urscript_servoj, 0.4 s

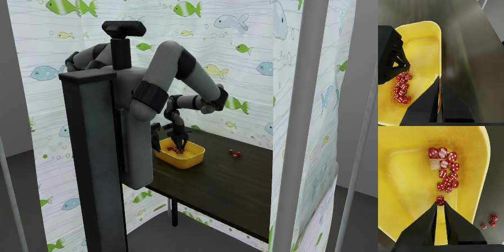R joints -52 4 -78 -88 56 79 11, 349 73 43, 11 -2 -99, 97 -22 11, 15. L joints -41 81 -83 -119 4 -11 -25, 251 124 55, 5 -69 -73, -98 11 -18, 3. Camera -593 -760 616, 72 60 -34, 64 -77 0
servoj([-0.9003, 0.0681, -1.3693, -1.5396, 0.9699, 1.3718, 0.1912]) # right
rq_move(213) # right
servoj([-0.7129, 1.4072, -1.4502, -2.0855, 0.0711, -0.1970, -0.4379]) # left
rq_move(247) # left

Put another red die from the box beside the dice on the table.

servoj([-1.0289, 0.1412, -1.3362, -1.6238, 1.0661, 1.3950, 0.1589]) # right
rq_move(255) # right
servoj([-0.7118, 1.4074, -1.4525, -2.0858, 0.0715, -0.1971, -0.4420]) # left
rq_move(255) # left
